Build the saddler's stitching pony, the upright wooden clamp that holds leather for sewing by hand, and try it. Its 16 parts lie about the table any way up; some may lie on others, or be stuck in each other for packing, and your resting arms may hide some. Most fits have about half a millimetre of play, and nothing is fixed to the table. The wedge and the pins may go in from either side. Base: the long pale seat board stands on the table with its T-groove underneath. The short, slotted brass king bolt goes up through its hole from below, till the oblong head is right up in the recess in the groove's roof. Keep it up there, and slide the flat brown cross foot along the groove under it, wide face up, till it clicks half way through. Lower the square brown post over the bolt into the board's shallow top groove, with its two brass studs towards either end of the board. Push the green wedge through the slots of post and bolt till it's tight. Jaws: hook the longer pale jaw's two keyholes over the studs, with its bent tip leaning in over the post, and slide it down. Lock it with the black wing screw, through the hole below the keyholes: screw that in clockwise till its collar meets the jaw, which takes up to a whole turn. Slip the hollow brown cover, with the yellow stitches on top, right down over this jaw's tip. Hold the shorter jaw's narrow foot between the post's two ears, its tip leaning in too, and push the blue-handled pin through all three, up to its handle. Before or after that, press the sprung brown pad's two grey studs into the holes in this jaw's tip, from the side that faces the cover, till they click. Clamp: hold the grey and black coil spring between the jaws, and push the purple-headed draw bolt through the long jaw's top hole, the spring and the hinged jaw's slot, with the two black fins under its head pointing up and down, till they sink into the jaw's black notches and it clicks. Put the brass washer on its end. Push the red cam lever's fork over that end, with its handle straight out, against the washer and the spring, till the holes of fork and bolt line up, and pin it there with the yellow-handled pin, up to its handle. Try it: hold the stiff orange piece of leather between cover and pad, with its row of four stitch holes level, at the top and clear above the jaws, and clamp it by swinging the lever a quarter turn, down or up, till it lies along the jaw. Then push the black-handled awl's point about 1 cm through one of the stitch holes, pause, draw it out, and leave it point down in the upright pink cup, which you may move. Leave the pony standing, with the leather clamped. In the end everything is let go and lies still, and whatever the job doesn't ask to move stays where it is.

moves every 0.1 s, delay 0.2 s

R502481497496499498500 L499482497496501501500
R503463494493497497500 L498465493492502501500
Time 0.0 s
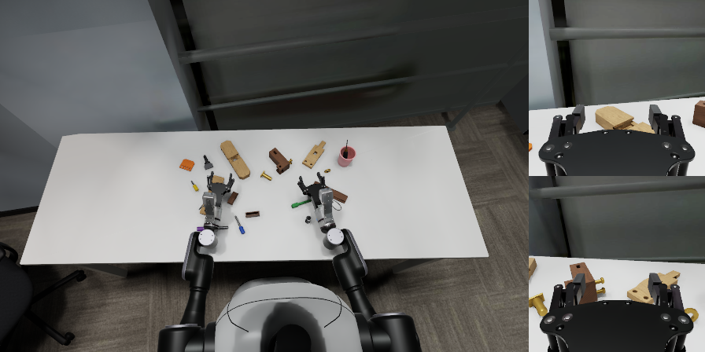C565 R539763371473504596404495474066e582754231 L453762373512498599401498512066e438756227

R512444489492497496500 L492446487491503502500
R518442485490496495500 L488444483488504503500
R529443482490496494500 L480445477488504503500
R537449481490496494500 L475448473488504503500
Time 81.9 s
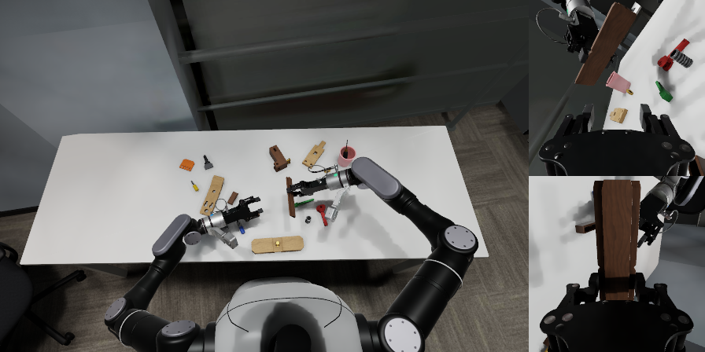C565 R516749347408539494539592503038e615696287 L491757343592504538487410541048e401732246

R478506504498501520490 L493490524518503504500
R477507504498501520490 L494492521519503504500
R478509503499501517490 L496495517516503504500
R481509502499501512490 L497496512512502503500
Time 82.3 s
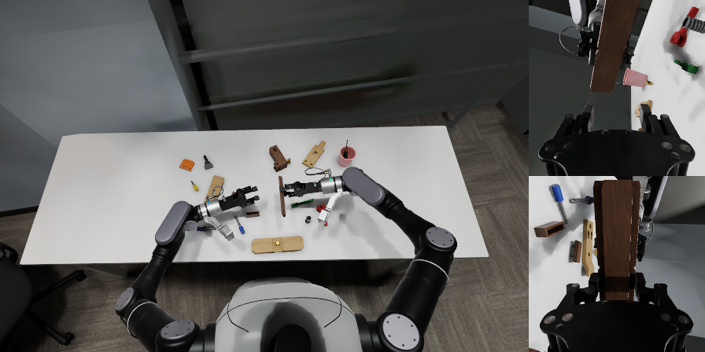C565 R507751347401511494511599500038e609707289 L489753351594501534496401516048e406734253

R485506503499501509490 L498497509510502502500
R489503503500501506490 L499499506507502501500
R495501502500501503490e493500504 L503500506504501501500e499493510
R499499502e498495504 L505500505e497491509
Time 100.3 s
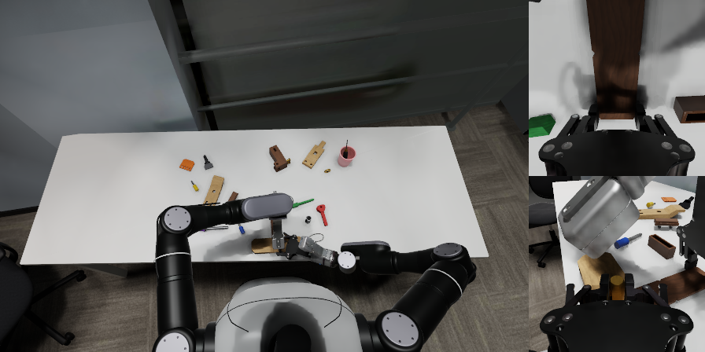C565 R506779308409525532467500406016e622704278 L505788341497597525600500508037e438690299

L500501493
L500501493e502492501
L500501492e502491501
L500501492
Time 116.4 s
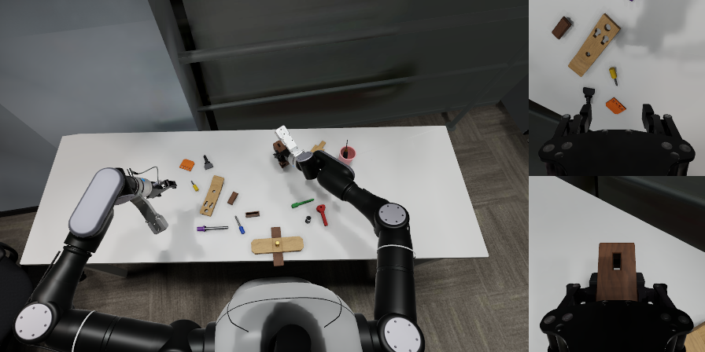C565 R514767402465564568420516443036e589695302 L413732342513593534588473539053e383673242

R514476484513488493490e534489487
R513478484513487493490e531490486
R510479484512487493490
R510480484512487493490
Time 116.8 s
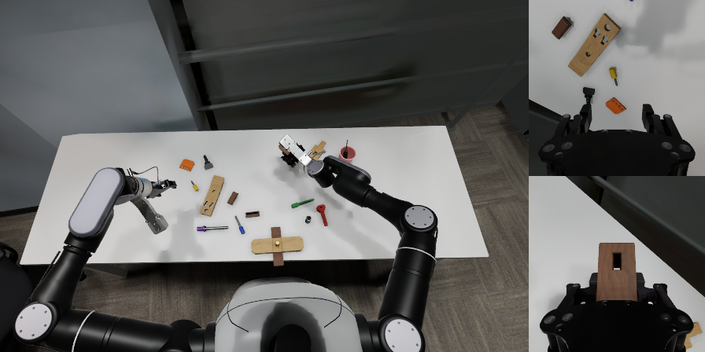C565 R519759397459556572432534435036e600690299 L413732342513593534588473539053e383673242

R509480484512487493490
R509483483512486492490
R507484484512486492490
R506486484511487493490
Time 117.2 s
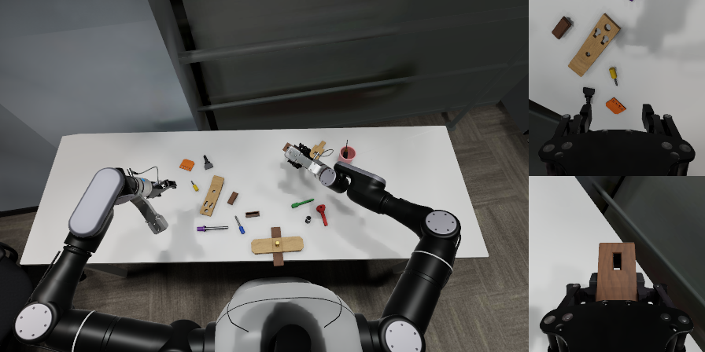C565 R524751390449547572453555431036e610685293 L413732342513593534588473539053e383673242

R505486484511486493490
R504487485511486492490
R504489486511486492490
R502490485510486492490e512497488
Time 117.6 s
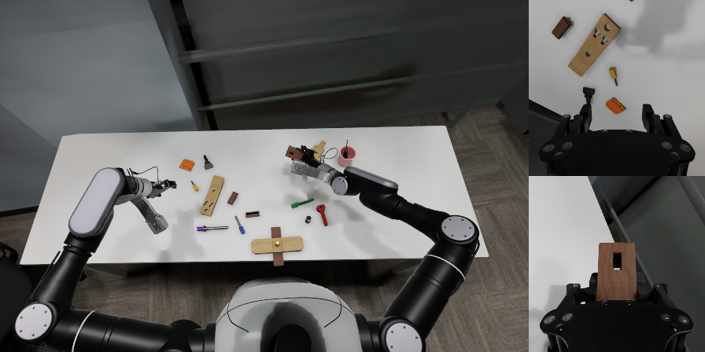C565 R525746384440541568474571434036e616681288 L413732342513593534588473539053e383673242

R503491485510487492490e511498489
R500490486511487493490
R498493486510486492490
R498495486510486492490
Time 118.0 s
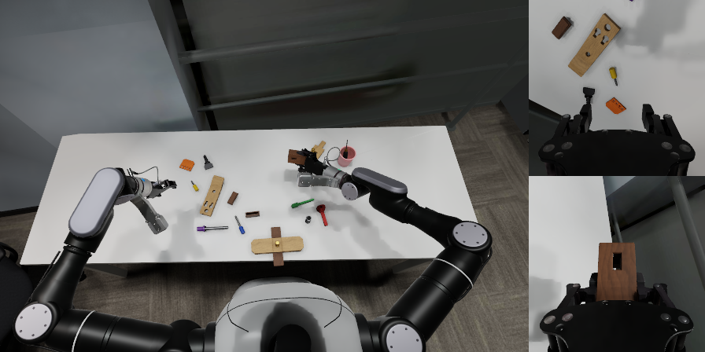C565 R526743378431539562496582443036e620679285 L413732342513593534588473539053e383673242

R498495487510486492490
R498496488510487491490
R497497489510487491490
R495498488510487491490
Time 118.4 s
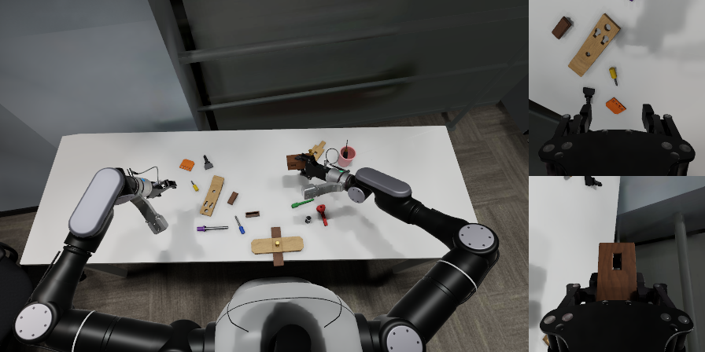C565 R525742372425539554515588456036e621677284 L413732342513593534588473539053e383673242

R494499489511487491490
R492500489511487490490
R492501490510487490490
R490501490510487490490e497500503
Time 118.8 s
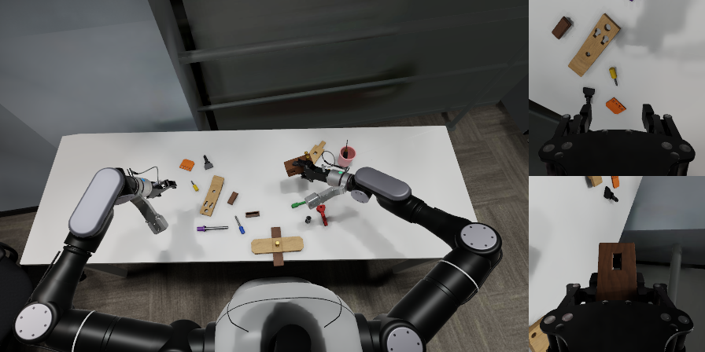C565 R523742367422543545535590474036e621675284 L413732342513593534588473539053e383673242

R490503491510487490490e497500504
R488504491510487490490
R487504492510488490490
R487506493511488490490
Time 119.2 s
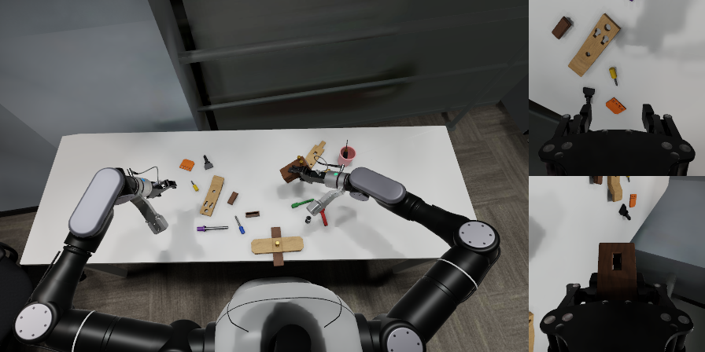C565 R519745363421550536553585499036e619674286 L413732342513593534588473539053e383673242

R486507493511488490490
R486509493511488489490
R485509494511489489490
R483511495511489489490
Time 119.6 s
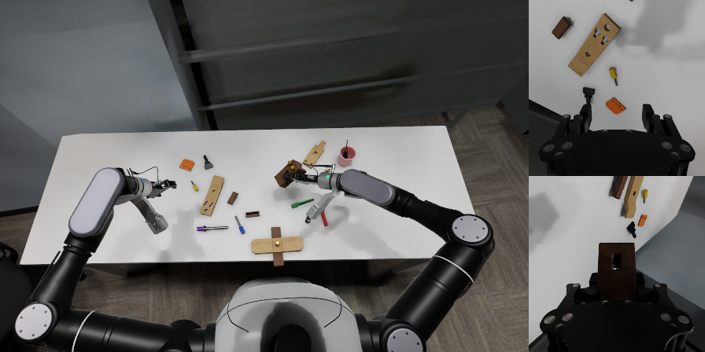C565 R514748360424557532564574522036e614672289 L413732342513593534588473539053e383673242

R483512495511489488490
R483514496512490488490
R483514497512490489490e485502511
R481516497512490489490e483504512
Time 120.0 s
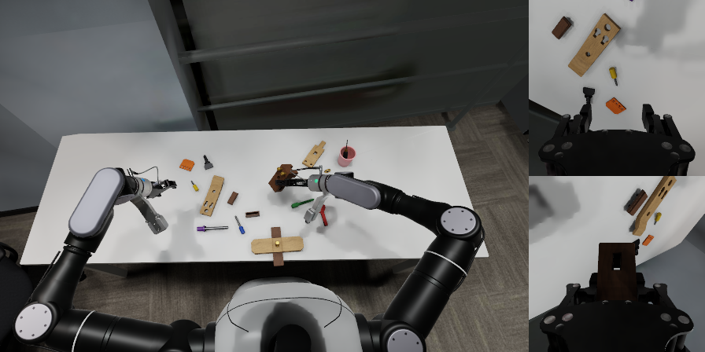C565 R508753359429563531570559541036e609671293 L413732342513593534588473539053e383673242

R480516499512491489490
R479517500512491488490
R480520500513492488490
R480521501513492488490
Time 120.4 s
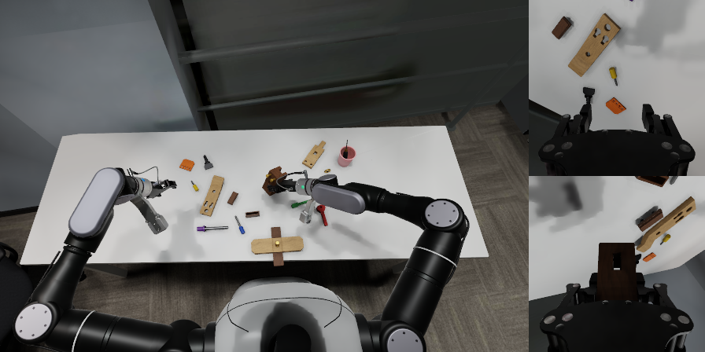C565 R500761358437569535571534562036e599671299 L413732342513593534588473539053e383673242

R481522501513492488490e476511512
R481522503514493489490e476515511
R480520502512494491490
R486513500507496494490
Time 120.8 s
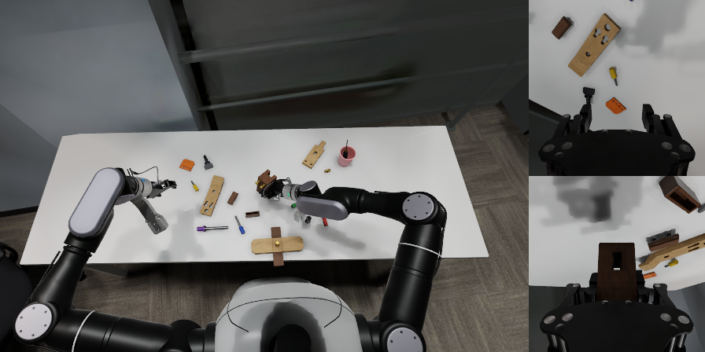C565 R493769359444571543567509574036e590673303 L413732342513593534588473539053e383673242

R493513501504498497490
R495514503
R496515501501500499490e497516502
R496511501e499515501
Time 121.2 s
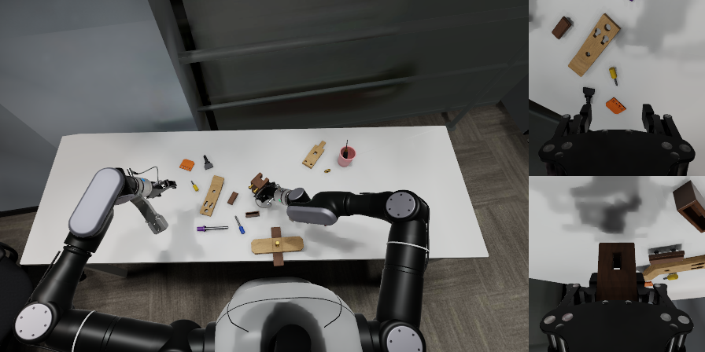C565 R490775359446571545565501576036e584677305 L413732342513593534588473539053e383673242

R496505500
R498504500
R499505501
R499507501
